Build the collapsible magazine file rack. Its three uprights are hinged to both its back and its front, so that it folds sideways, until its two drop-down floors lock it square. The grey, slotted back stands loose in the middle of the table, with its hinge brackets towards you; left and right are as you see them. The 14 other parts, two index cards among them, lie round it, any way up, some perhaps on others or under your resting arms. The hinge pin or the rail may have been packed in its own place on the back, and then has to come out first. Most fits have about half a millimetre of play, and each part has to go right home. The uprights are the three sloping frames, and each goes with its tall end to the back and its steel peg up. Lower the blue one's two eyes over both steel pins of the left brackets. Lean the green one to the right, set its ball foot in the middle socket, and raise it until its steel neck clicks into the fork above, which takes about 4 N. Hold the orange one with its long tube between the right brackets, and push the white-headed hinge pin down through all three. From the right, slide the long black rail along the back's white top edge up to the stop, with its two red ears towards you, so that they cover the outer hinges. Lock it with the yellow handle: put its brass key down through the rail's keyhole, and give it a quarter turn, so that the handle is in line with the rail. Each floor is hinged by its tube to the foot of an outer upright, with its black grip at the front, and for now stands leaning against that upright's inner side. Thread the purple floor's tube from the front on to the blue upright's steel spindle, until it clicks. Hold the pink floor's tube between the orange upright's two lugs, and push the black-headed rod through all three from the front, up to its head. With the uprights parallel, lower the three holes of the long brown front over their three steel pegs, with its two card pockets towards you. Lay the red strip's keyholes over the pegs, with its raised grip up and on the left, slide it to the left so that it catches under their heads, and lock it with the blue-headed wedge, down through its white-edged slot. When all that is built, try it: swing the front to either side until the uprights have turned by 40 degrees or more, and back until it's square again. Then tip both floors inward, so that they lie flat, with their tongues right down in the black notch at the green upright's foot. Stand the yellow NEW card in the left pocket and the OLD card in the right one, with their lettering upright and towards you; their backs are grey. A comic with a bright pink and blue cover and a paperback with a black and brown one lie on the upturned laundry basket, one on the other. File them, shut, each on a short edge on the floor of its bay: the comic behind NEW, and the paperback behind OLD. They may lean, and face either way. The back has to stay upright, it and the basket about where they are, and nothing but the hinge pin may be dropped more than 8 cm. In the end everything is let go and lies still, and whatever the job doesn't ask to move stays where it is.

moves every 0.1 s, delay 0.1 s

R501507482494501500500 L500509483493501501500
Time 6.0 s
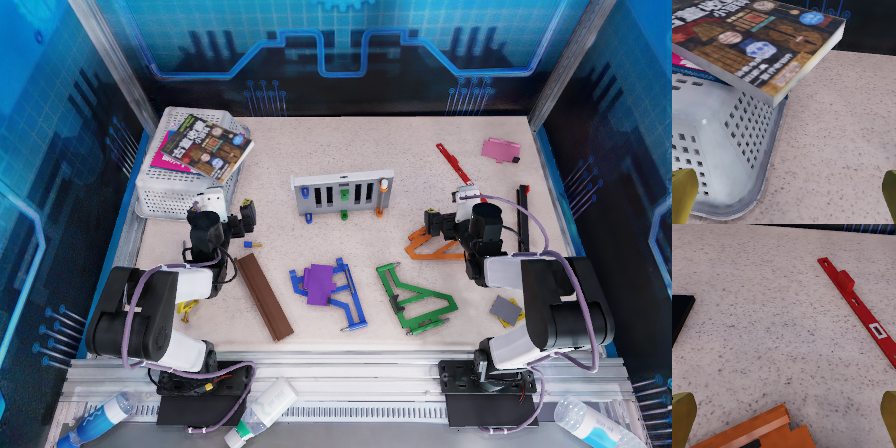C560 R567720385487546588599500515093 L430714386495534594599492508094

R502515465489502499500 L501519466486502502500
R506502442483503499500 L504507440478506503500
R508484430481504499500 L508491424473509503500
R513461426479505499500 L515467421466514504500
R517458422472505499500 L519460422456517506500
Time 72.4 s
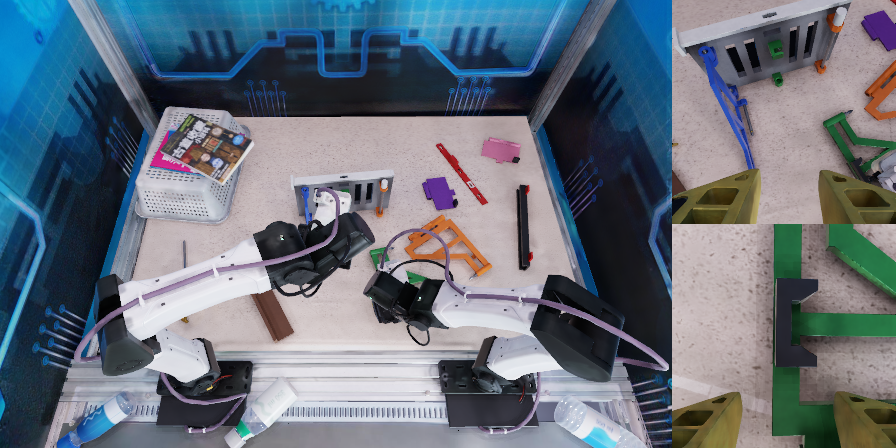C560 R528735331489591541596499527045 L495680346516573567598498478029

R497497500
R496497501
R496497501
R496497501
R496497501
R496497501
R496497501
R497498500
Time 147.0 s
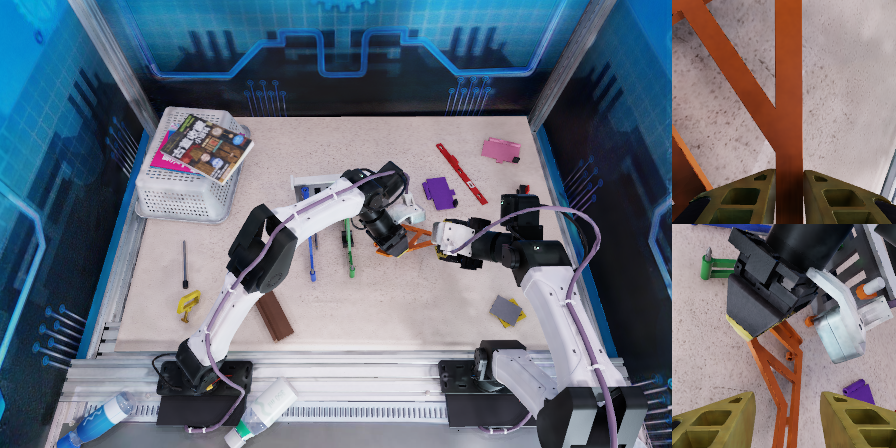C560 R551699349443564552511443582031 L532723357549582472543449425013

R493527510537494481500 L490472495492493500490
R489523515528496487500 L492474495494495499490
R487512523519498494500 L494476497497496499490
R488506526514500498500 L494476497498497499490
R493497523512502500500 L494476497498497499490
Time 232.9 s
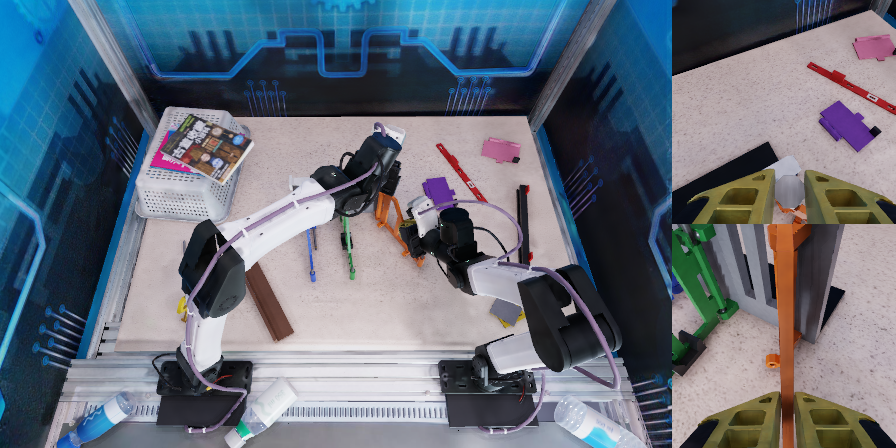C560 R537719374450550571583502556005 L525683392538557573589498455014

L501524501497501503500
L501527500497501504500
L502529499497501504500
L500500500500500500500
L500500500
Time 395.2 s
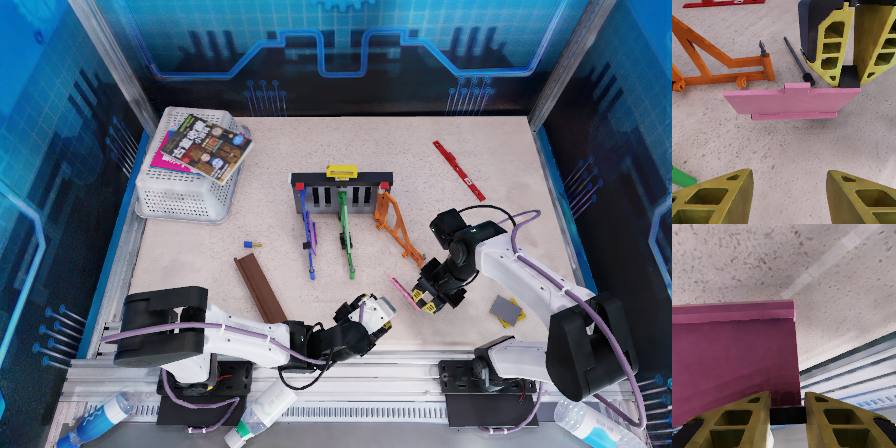C560 R542721325463591482564511424016 L519718320564548560563513423037

R494495492498506503490 L510486499499503495500
R498492492498504503490 L510486499499503495500
R499492491498502503490 L510486499499503495500
R499492490497501502490 L510486499499503495500
R500492490497501502490 L509487499500502495500
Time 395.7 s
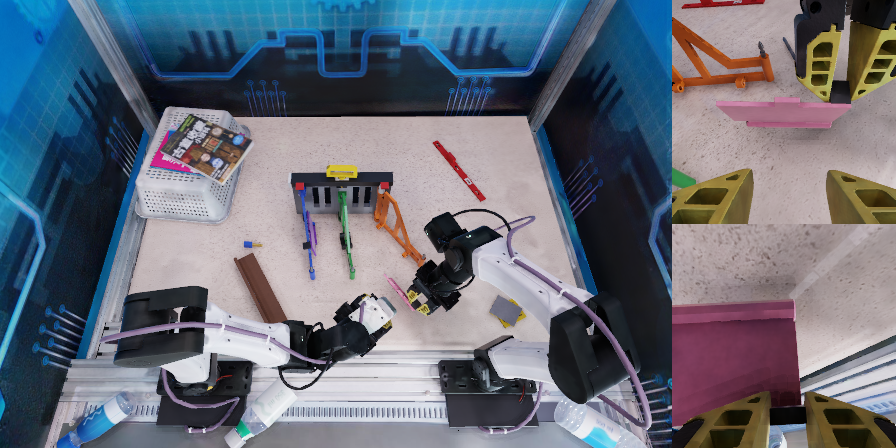C560 R541722326462591484561511421016 L520717320565548559562512423037

R500492489497501502490 L506489499500502496500
R500492490497500502490 L504492499500501496500
R500492490497500502490 L503493499500501497500
R500492490497500502490 L502493500
R500492490497500502490 L502494500
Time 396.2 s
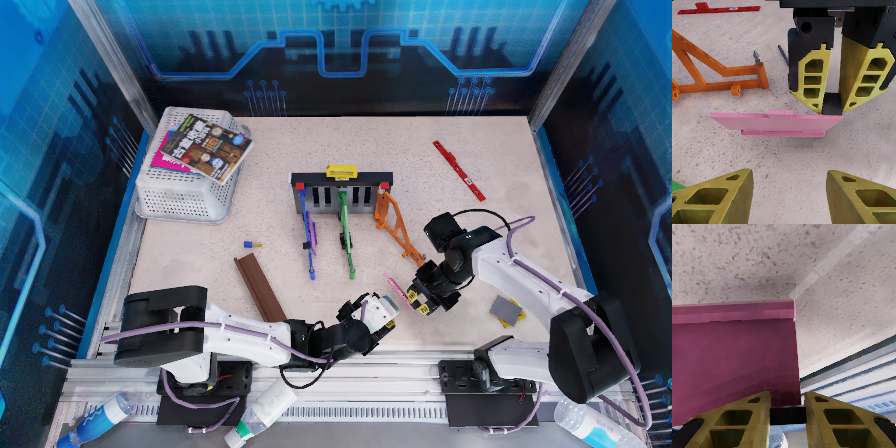C560 R541722326462591484560511421016 L521716320566547559562511422037

R500492490497500502490 L502494500
R500492490497500502490 L502494500
R500492490497500502490 L502494500
R501493490497500501490 L502494500
R501496492 L501494500
R502498494 L501495500
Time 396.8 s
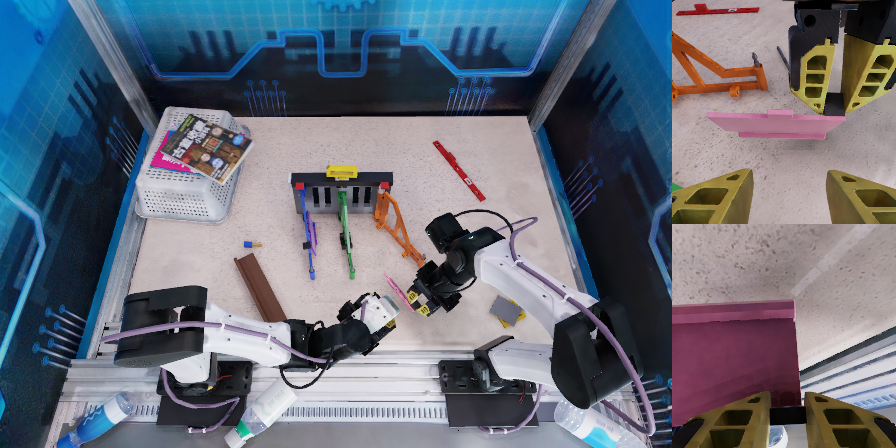C560 R540720325460590484560512421015 L521715319567546558561510422037

R501498495 L500495500
R501498495 L500495500
R501498495 L500496500
R502498495 L500496500
R502498495 L500496500
R501498496 L500496500
R501498497 L500496500
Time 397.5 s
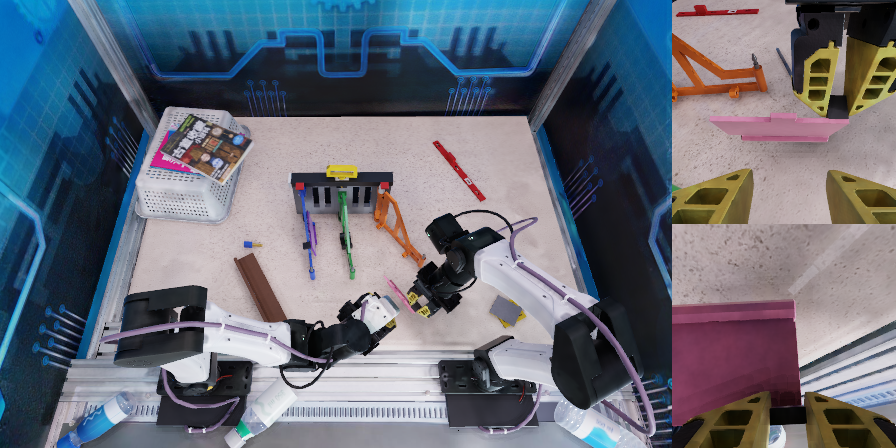C560 R540720324460590482560511421015 L521715319567546558561510422037

R501498498 L500496500
R501498498 L500496500
R501498498 L505499506502500500500
R501498498 L510502512504500501500
R501498498 L516506516505500501500
R500498498 L520513517505500502500
L518518515503501503500
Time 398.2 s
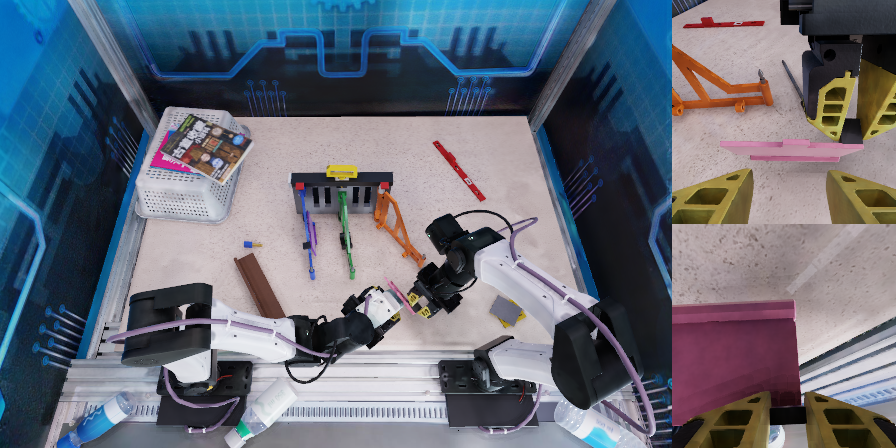C560 R541720323461590482560510421015 L525715324567543561563512423037

L517516514
L512510508
L508508503
L504508499
L503510498
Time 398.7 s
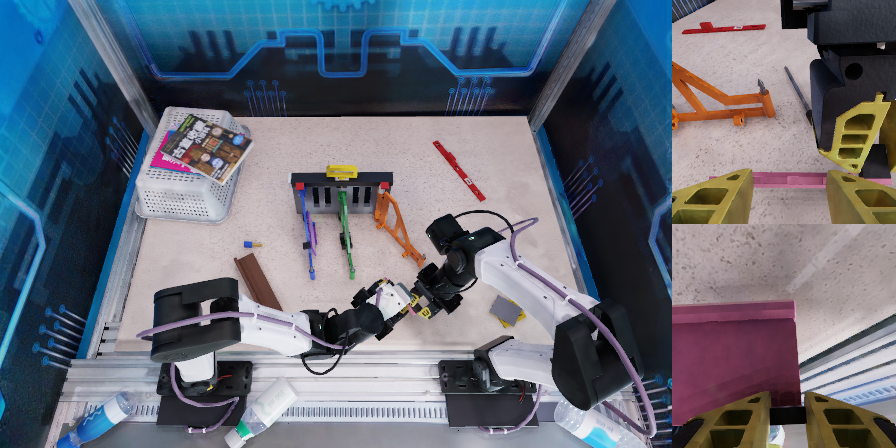C560 R541720323461590481560510421015 L529716328567542561562514423037

L502510499
L502511499
L501511499
L501511499
L501511499
L501511499
L501511499
L501510499
L501506499
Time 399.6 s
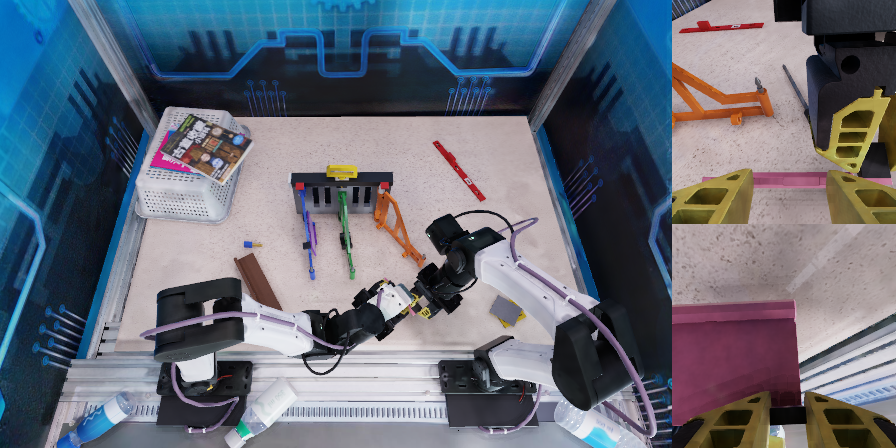C560 R541720323461590482560510421015 L529719328566543561562515423037

L501502499
hold
hold
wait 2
L500501499500500500471
L500501499500500500471
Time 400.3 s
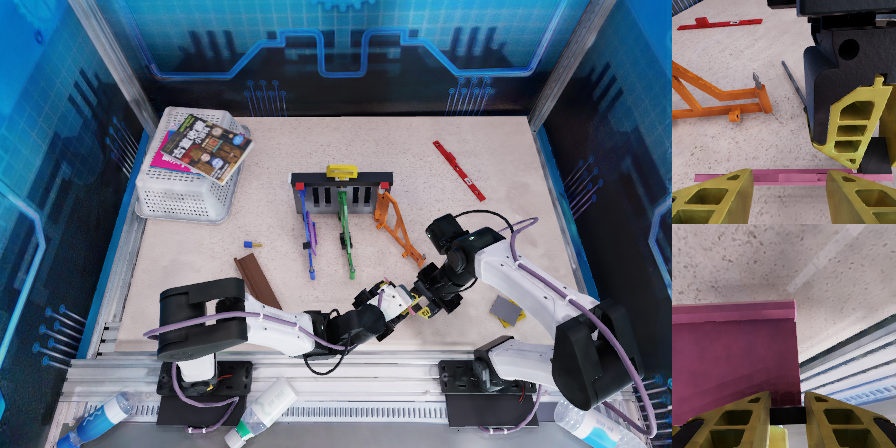C560 R540719323460590482560511421015 L530719327567543560561514422020

L500500500500499500486
L499501501500499501491
L499501501500499501491
L499501501500499501491
hold
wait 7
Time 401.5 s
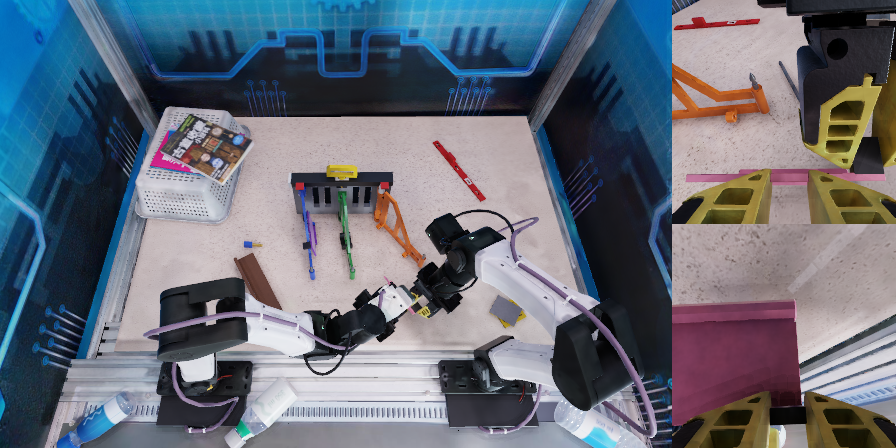C560 R540719324460590482560511421015 L530719327567544560561514422018

hold
hold
hold
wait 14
R501501500500500500519
R501501500500500500519
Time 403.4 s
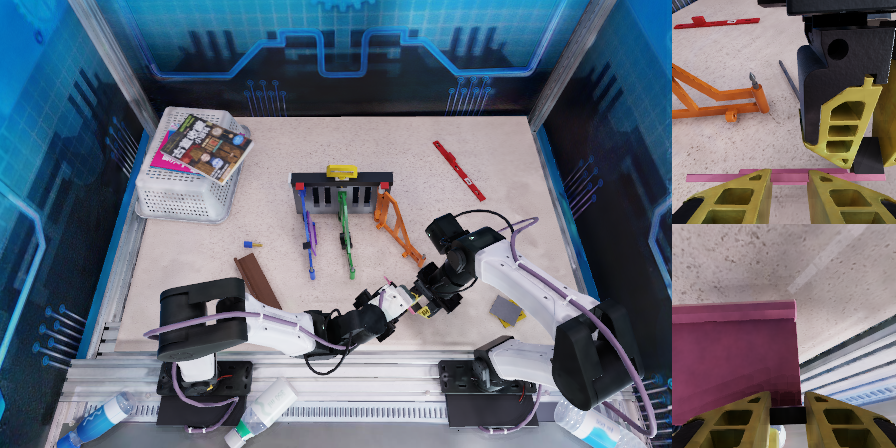C560 R541719323461590482560510421025 L529719328566544561562515423017

R501501500500500500515
L501499498
R499501503 L502499497
R499501503 L502499497
R499501503 L502499497
R500501503 L502499497
R500501503 L502499497
R499501503 L502499497
R505491501501499500500 L501499497
R511481500500497500500 L502499497
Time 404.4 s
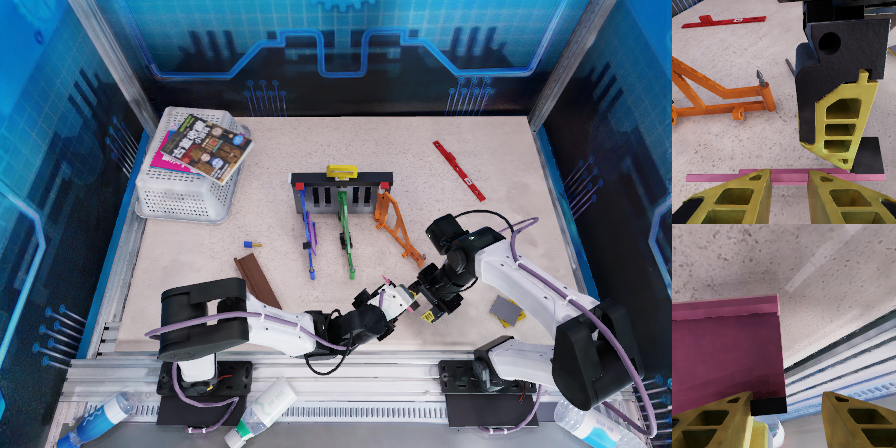C560 R541719323461590481560509421033 L529719328565544562563516424018

R518471504501497498500 L502499497
R523465509503498495500 L501499498
R526479517513497486500 L493501498496507504490
R528494524522496477500 L485502497494513509490
R529508529530494468511 L473492511489514513490
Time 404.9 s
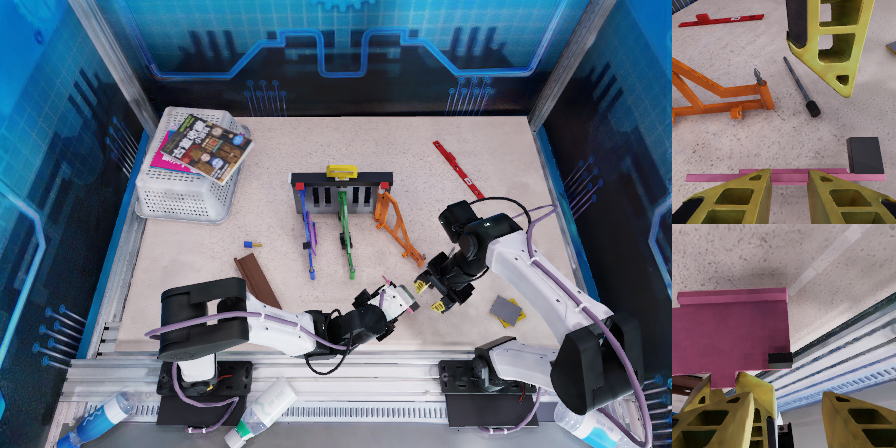C560 R547711326470595489565512425036 L527721330564549558558518421018

R527513535536492464511 L465478522486514513490
R523519539540491463506 L473471537485508513490
R521522541542491463500 L486471544484504513490
R516522540540490467500 L502472544485501512490
R511520540538489471500 L505477542486499511490
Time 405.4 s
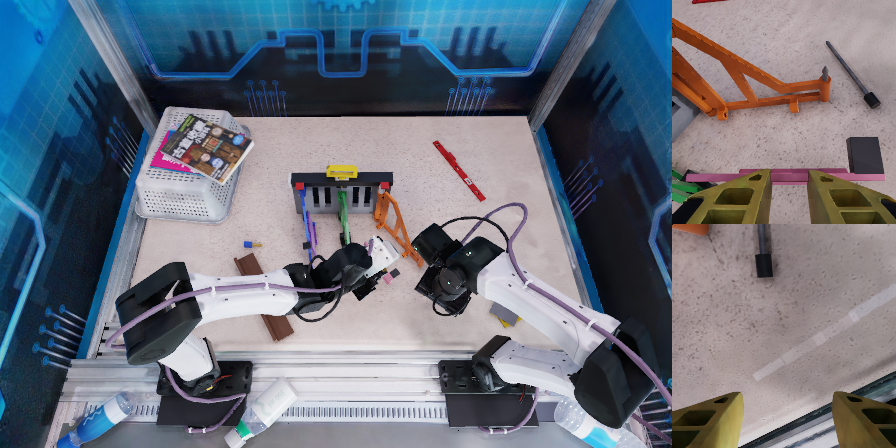C560 R551719328506598518583505445044 L520706350558561554559515420018

R509520537531492478500 L505489536487498512490
R508522533525495483500 L504494532488498511490
R507518530519499490500 L501496522490499508490
R504514528514500495500 L501496515492500505490
R500505525512501498500 L498500504493501503490
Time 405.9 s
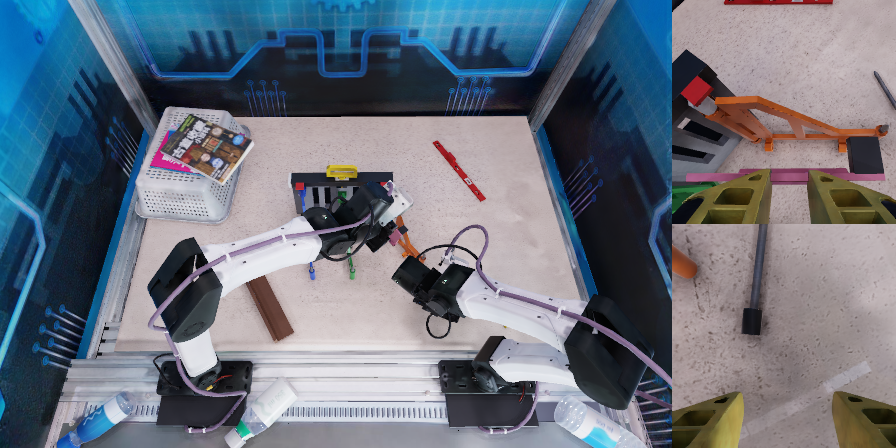C560 R554730332522591536589497454044 L523698367547570553563515424018

R499500522511501499500 L500503498494503502490
R501497519510501498500 L501504495495503501490
R503497516509501497500 L502502496496503499490
R505497515508502497500 L503500497497503498490
R505498514508502497500 L504498498497503498490
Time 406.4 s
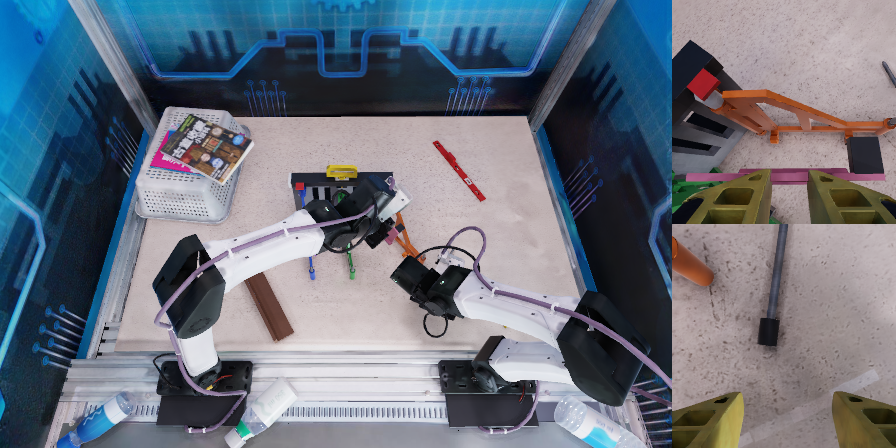C560 R553731334519590539590500456044 L522699367544573552563516424018

R505498514508502497500 L504499498497503498490
R505498514508502497500 L504499498497502498490
R505497514508502497500 L504498498497502497490
R505497514508502497500 L504498498498502497490
R505497514507502497500 L504498498497502497490
R505497514507502497500 L504498498497502497490
R505497513508502497500 L504498498497503497490
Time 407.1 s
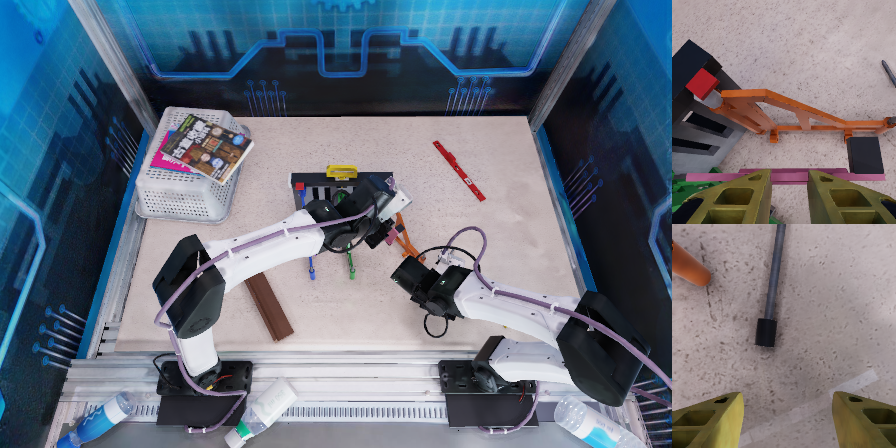C560 R554731334520590539590499455044 L522699367544573551563516424018

R504497513508502497500 L504498498497502497490
R504497513508502497500 L504498498498502497490
R504497514508502497500 L504498498498502498490
R503496514508502497500 L504498498498502497490
R503496514508502497500 L504498498497503497490
R504497513508502497500 L504498498497503497490
R503497514508502497500 L504498498497503497490
R503496514508502497500 L504498498498502497490
R503496514508502497500 L504498498498502498490
R503497514508502497500 L504498498498502498490
R503496514508502497500 L504498498497502497490
R503496514508502498500 L504498498497503497490
R504495519511503497500 L505498498497503497490
R505494523513503496500 L504498498497502497490
R505494522513503496500 L504498498498502498490
R505495519511503496500 L504498498498502498490
R505498512507502497500 L504498498497502497490
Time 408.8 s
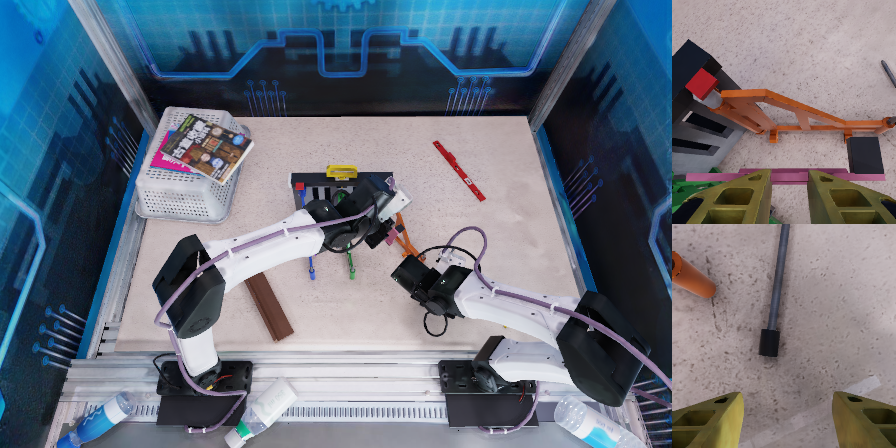C560 R554731336521588542589501455044 L522699367545573551562516423018

R504500506503501497500 L504498498497503497490
R504500506503501498500 L504498498497503497490
R503499507504501498500 L504498498497502497490
R503499507504502498500 L504498498498502498490
R503499507504502498500 L504498498498502498490
R503499507504502498500 L504498498498502497490
R503499507504501498500 L504498498497502497490
R503499507504501498500 L504498498497502497490
R503499507504501498500 L504498498497502497490
R503499507504502498500 L504498498497502497490
R503499507504502498500 L504498498497502497490
R503499507504501498500 L504498498498502498490
R502499507504501498500 L503498499
R502499507504501498500 L502499499
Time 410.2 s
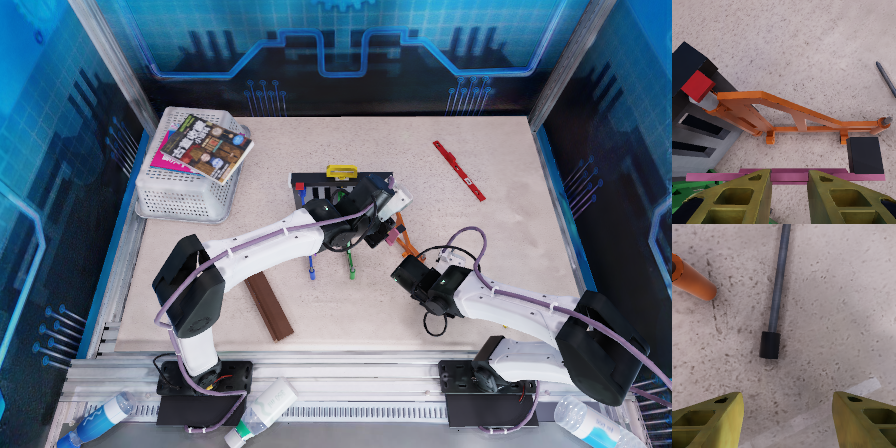C560 R554731336521588542589500455044 L522699366546573550562514422018

R503499507504502498500
R502499507504502498500
R502498507504502499500
R502498507504501499500
R502498508504501499500
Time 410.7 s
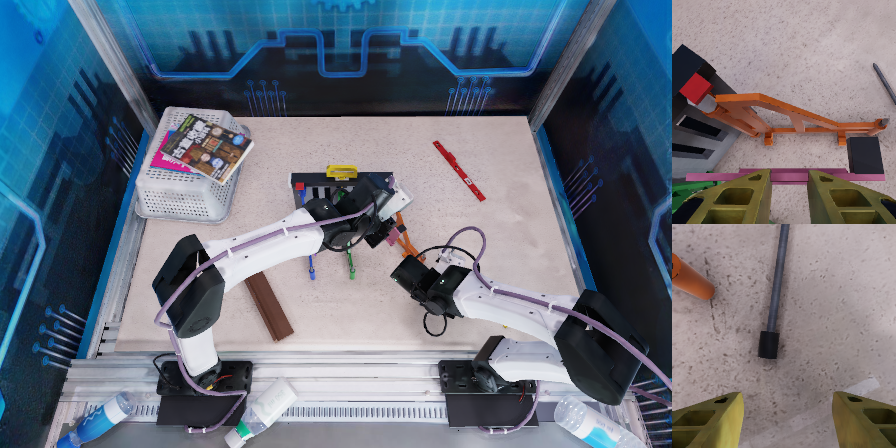C560 R554731336521589541589499455044 L523699366547574549561513422017

R502498508504501499500
R502498507504501499500
R502498507504501499500
R502498507504501499500
R501498507504501499500
R502498507504501499500
R502498507504501499500
R499502512504506499500
R497507517504510500500
R497512521504512500500
R494510527506513503500
R493509529508510504500
R495509528508507504500
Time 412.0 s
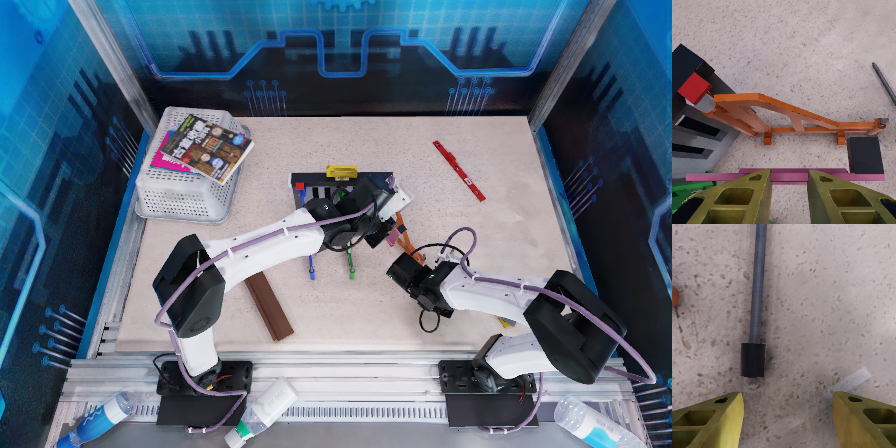C560 R555738338528589535584494447044 L523699366547574549561513422017

R495504523508504504500
R495500518507503503500
R496498513506501502500
R498498510504501501500
R499499509504501500500
